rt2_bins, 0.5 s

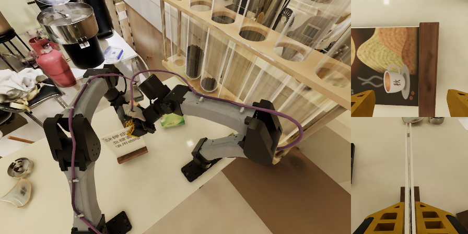R 203 -25 196, 16 84 -52, 98 -20 -1, 6. L 366 -80 94, -6 -27 -96, -100 7 4, 65. Camera -123 4 705, 46 -33 -83, -58 -81 0

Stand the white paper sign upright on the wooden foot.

0 128 128 128 128 128 128 255 128 128 128 128 127 127 75
